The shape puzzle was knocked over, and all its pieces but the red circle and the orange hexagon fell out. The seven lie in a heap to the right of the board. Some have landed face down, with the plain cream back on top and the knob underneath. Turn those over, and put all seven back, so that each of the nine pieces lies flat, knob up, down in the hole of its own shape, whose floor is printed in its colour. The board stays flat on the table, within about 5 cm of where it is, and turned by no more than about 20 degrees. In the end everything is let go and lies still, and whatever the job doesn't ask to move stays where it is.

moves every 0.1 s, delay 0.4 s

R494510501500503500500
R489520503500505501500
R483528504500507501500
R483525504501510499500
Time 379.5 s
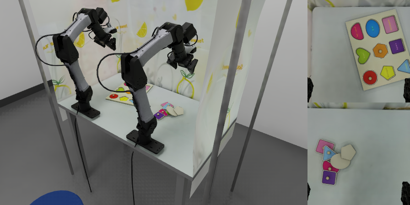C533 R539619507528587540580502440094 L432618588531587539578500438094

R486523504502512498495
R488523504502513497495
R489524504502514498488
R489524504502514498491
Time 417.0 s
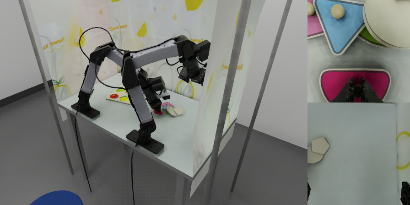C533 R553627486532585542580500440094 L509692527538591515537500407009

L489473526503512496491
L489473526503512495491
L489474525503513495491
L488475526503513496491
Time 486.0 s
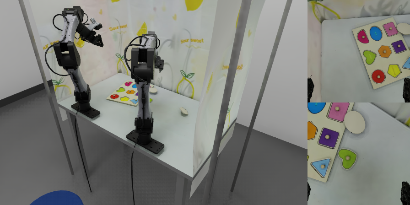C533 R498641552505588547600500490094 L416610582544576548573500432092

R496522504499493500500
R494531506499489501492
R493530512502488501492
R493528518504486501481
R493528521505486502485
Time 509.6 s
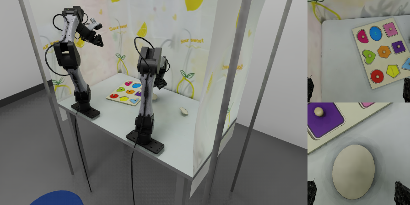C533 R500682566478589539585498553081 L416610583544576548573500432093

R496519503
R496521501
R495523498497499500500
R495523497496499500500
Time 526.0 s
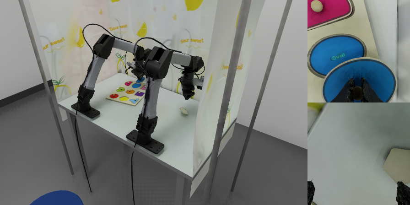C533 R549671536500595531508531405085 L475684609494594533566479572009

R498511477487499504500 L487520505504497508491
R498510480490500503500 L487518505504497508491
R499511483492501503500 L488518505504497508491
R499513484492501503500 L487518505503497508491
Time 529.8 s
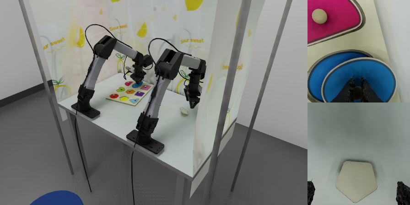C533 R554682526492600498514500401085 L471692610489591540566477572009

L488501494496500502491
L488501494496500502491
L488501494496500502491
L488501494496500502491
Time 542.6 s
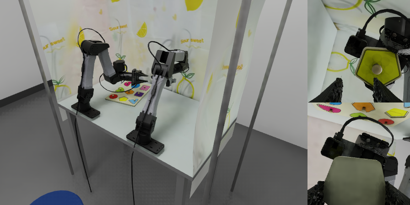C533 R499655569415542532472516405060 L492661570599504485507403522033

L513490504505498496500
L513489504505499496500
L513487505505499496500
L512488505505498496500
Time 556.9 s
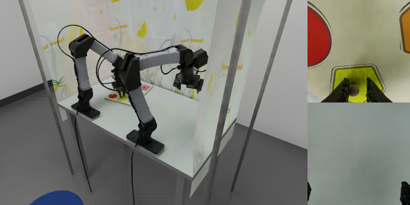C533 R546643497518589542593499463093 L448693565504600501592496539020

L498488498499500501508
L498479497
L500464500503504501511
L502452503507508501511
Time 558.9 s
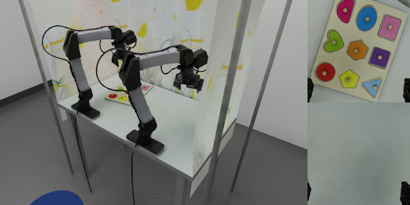C533 R546642497518589542593499463093 L456644578508592539599497487093

L504494502502503500500
L503496501
L502497502
hold
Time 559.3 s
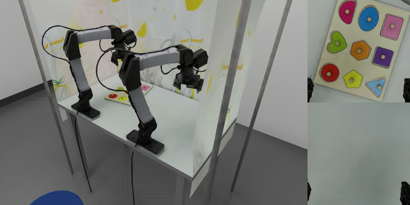C533 R546642497518589542593499463093 L455643578506592540599500485093

hold
hold
R491504506 L490493501497503499500
R483508512500498500500 L479485502495507498500
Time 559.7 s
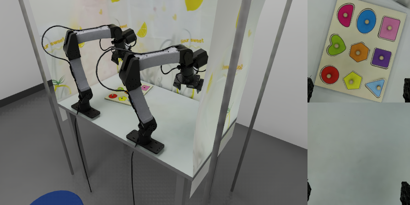C533 R546642497518589542593499463093 L456642578507591541598500482093

R478511515 L470476502494511496500
R478513513 L464470499494515494500
R484512509500501497500 L467469494494517493500
R487512508500502496500 L469472492496520493500
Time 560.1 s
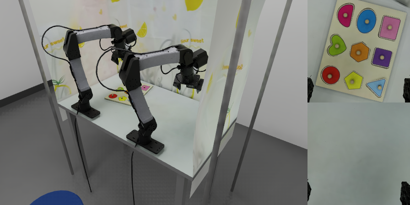C533 R545643498517589542593500463093 L455641579507591540598501481093

R488512509500502496500 L471474492498522493500
R488512510499502496500 L473476492500522492500
R488512511500502496500 L474472492504523491500
R487513511500503496500 L476471492507524490500
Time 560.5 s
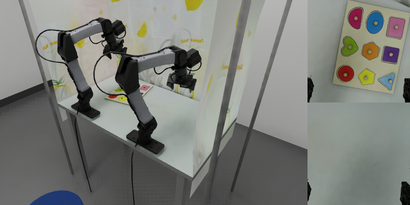C533 R537645503513589544595502468093 L443632582514592537596496473093

R490511509500503496500 L482474492508522491500
R489511511500503496494 L483473493511523492500
R488512513500503495494 L484471494514524492500
R491512510500503495500 L489476495513520493500
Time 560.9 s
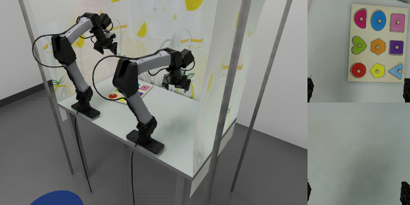C533 R530648508512589544596502471093 L430625583523590536591493460093

R490512510501504495494 L492475495515520494500
R490512512501504495494 L493474495517521494500
R484514516501503495491 L496479497514516494500
R483514518502503495494 L504485496510513494500
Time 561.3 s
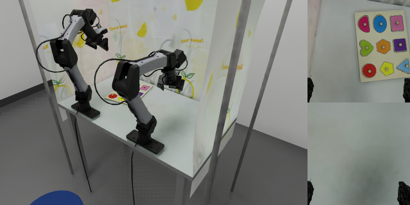C533 R524651512510589544596502473087 L419618584531585542585494448093

R484514518502504495491 L514490494506512494500
R485514518503504495494 L513492495504508494500
R486513519503504495491 L511492496503506494500
R486515519503504495493 L510493496502504494500
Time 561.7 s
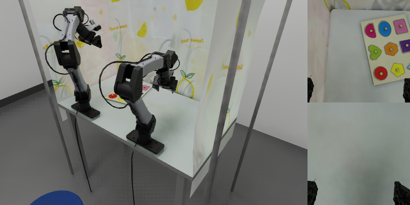C533 R516654516509590543597502476078 L412613584536580548579501439093

R485516521502505495491 L509493497502503495500
R485518521502505495494 L506495497502502496500
R485517521502505495491 L504497499
R486517521503505495494 L502498500
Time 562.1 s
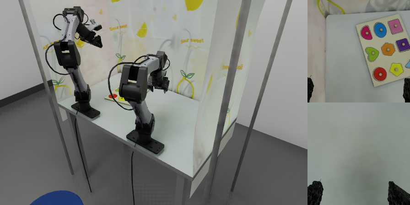C533 R507658522508589544598501479066 L414612583541578547575501434093

R485516522503504495491
R484516522503504495494 L499501503
R484516522503504495493 L498501503
R484515522504504495500 L498501503
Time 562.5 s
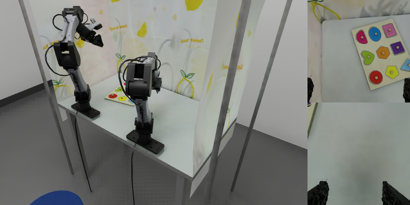C533 R498662527508590544598501482055 L416610582545576548573500432093

R484513523505503495500 L499501503
R483511524505503496500 L499501502
R483510526506503496500 L499501502
R482508528506503496500 L499501502
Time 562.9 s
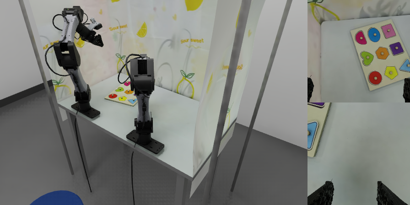C533 R490667533508590543599499484045 L416610582545575548573500431093

R481504530508503496500 L499501502
R480502532508502496500 L499501502
R489499525508503496500 L499501502
R490499524508503496500 L499501502
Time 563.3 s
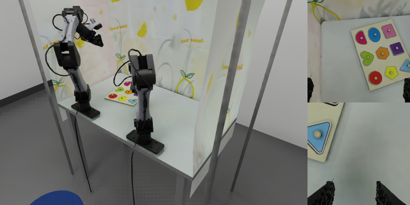C533 R482673537507591541599498486044 L416610582545575548573500432093

R492499521507503496500
R489500522507502496500
R493499518506502496500
R496499516506503497500
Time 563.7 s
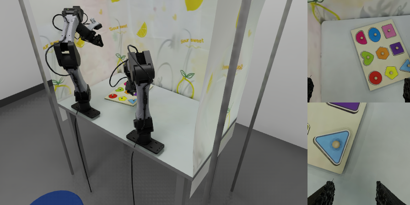C533 R475676543507591541599498488044 L416610582545575548573499432093

R497498516506503497500
R496498516506503496500
R495498515506502496500
R496498514506502496500
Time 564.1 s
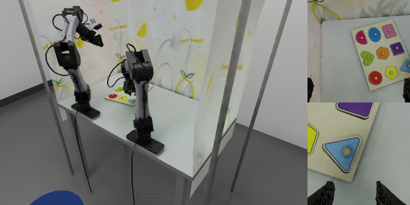C533 R470678546507590542599497489044 L416610582545575548573499432093

R497499514506502496500
R498499514506503496500
R499498513506503497500
R501496511506503497500
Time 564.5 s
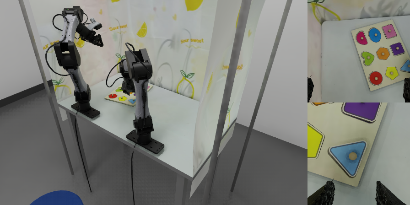C533 R468679548507590542599497489044 L416610583545575548573500432093

R503495511506503497500
R503495510506502497500
R503495510506502496500
R503496509506502496500
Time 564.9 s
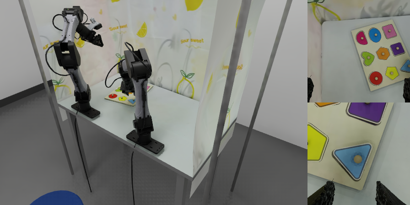C533 R466680549507590543599497489044 L416610583545575548573500432093

R503497507505502497500
R502498505503502498500
R502500502
hold
hold
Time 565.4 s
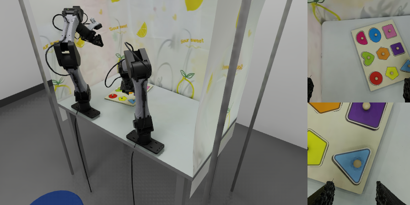C533 R467679551509589546599496488044 L416610583545575548573500432093

hold
hold
R500506502
R501512505499500499500
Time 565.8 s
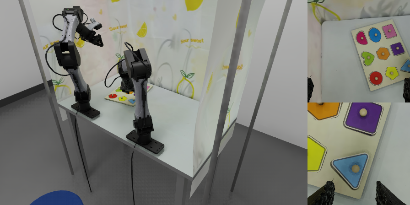C533 R467678552511587548599495486044 L416610583545575548573500432093

R502516507
R503516509500500498500
R504514510
R505515511
R505514508
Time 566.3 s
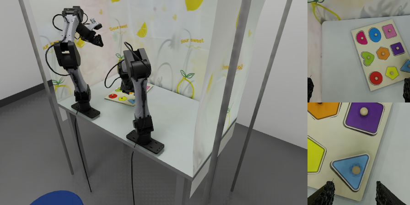C533 R467681552512588547599494486044 L416610583545575548573500432093

R505513504
R506511502
R507512499
R508515496
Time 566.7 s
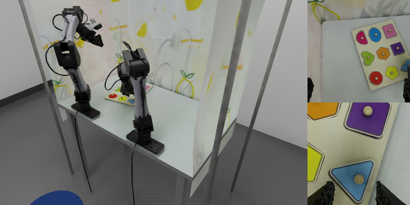C533 R466686555512588547599494486044 L416610583545575548573500432093

R509516494498499497500
R509516494497499497500
R509516494497499498500
R509516494497499498500
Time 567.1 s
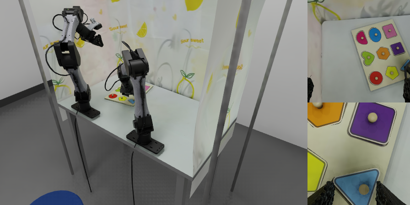C533 R466687558511586549599495486044 L416610583545575548573500432093

R509516494497499498500
R509514494497500498500
R509511494497500498500
R509509493
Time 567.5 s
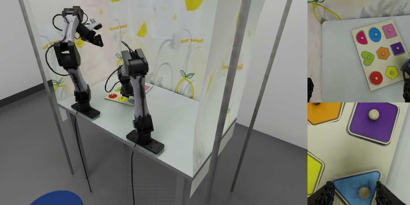C533 R466689558512586549599494486044 L416610583545575548573500432093

R509509493
R509509493497500498500
R509509492497500498500
R509508493
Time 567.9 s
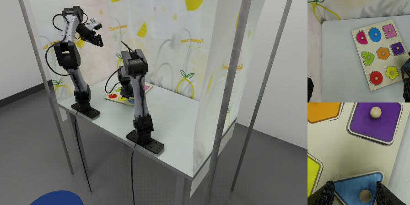C533 R466691558512586549599494486044 L416610583545575548573500432093

R506505496
R503502499
R500500499
hold
hold
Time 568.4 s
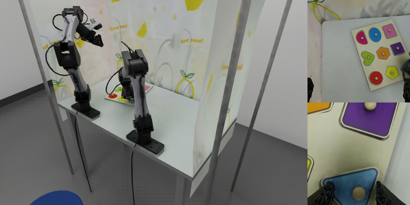C533 R468693556513587547599493486044 L416610583545575548573500432093

R500500499500500500460
R500500500500500500460
R500500500500500501477
R499499500500500501491
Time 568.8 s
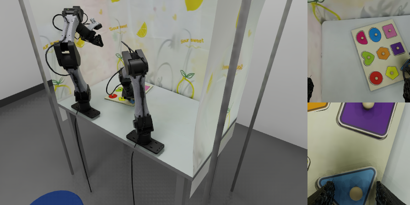C533 R468693556513587547599492486044 L416610583545575548573500432093

R499499500500500501491
R500499500500500501491
R499491499
R498483499
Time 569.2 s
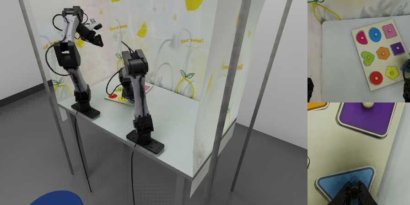C533 R468693556513587547599492486010 L416610583545575548573500432093

R497478498496499506491
R495473497492499512491
R491471498490499517491
R486471497489498520491
R484483495492497516491
R485493494495497511491
R487498494497497507491
R490500496498498505491
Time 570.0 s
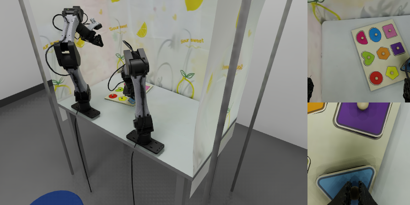C533 R469690556507591540599499485010 L416610583545575548573500432093

R492503497498498504491
R494506497498499504491
R494506498499499503491
R495508498499499503491
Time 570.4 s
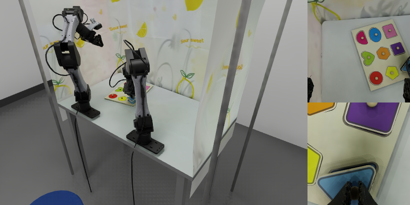C533 R467689556499593536599507486010 L416610583545575548573500432093

R495510500499499503491
R495508500499499503491
R495506500499499503491
R495503500499499503491
R495502500499499503491
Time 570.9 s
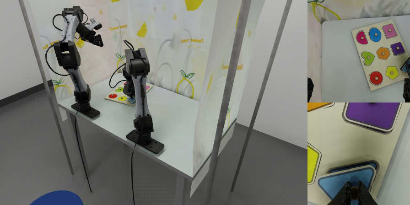C533 R467690555498593536599507486010 L416610583545575548573500432093

R495502500499499503491
R496502500
R497500501
R498500501
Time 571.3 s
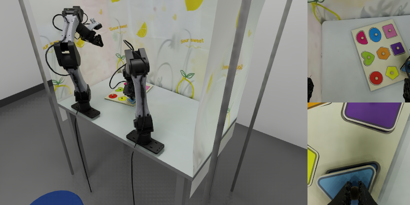C533 R467692555498593536599507486010 L416610583545575548573500432093

hold
hold
hold
hold
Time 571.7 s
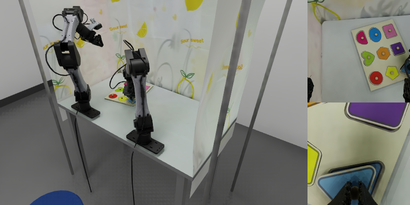C533 R466692555496594535599509487010 L416610583545575548573500432093

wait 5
R502500501501500499491
R504502501501500498491
R505503501501500497491
R507503500501499496491
R509503500501500496491
R511503501501500497491
R512502500500500497491
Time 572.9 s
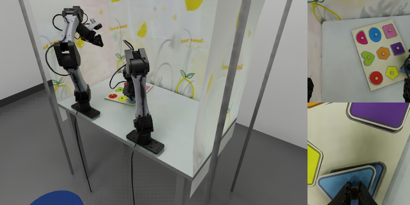C533 R466692555495593535599510487010 L416610583545575548573500432093

R512502500500500497491
R509502500
R506502499
R504502499
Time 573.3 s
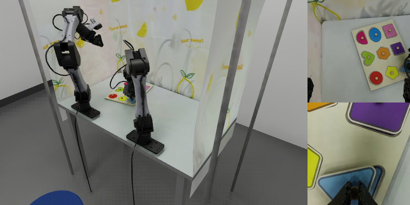C533 R467692556495593536599509488010 L416610583545575548573500432093

R504502499
R504502499
R504502499
R504502499
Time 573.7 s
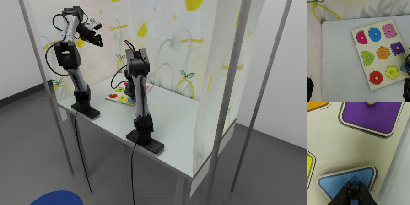C533 R468692557496593536599509488010 L416610583545575548573500432093

R503502499
R503501499
R503501499
R502501498
R501501498
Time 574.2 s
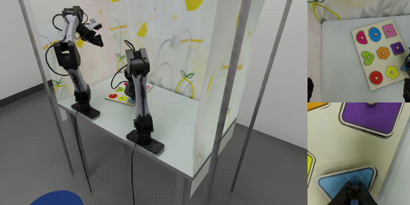C533 R468692557496593536599508489010 L416610583545575548573500432093

hold
hold
hold
R500500499499500500514 L499488507503498497500
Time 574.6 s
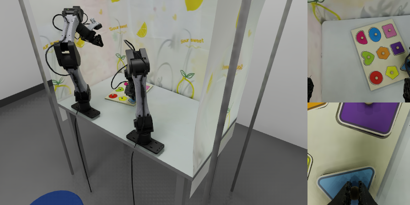C533 R469693557497593536599507488010 L416610583545575548573500432093

R500500499499500500511 L498476514506496494500
R500499499500500500522 L497462520510494491500
R500498499499500500513 L500452522514494488500
R499498499499500500508 L502453520514496488500
R499489499 L503455519513497488500
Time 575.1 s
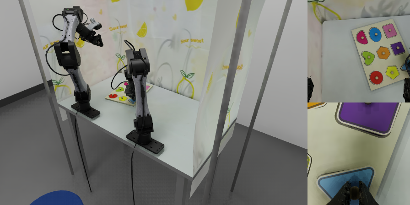C533 R469693557498593536599507488016 L415610583544575548574500433093

R499479499 L503455520513497488500
R497465501501502500516 L504466514510499491500
R494449506504505499516 L505475508507500493500
R493449508506505500509 L505483502505501495500
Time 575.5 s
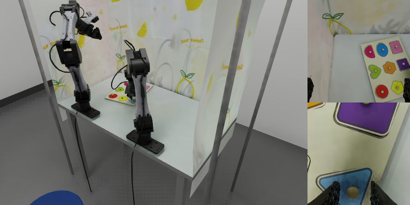C533 R469693557498593536599506488034 L413600590545567559579501438093

R487448512507507499521 L505486501504501496500
R480452512506508499521 L504487501504501497500
R476452514506509498511 L504488501504501497500
R475453516506511498520 L503489501504501498500
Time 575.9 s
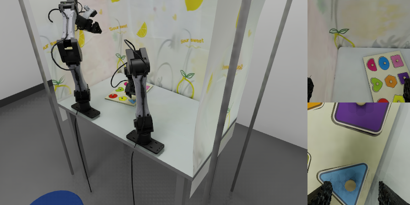C533 R470688557501594535599504486049 L413593594548560564580500440093

R477458515505512497520 L502494501
R479465514503513496511 L501496500
R481470511502512496505
R484473508501512496505
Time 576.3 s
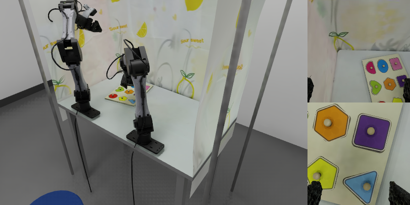C533 R465674563505590543598504480074 L413591594549558565580499440093

R487475505501511497500
R489478503501509497500
R492485499500507497500
R493488499499505497500
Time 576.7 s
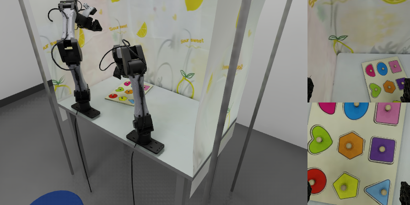C533 R458662570512587548596504471092 L414590594550556566580499440093

R493489499499504498500
R492489500500504498500
R491489499500503499500
R490489499500503499500
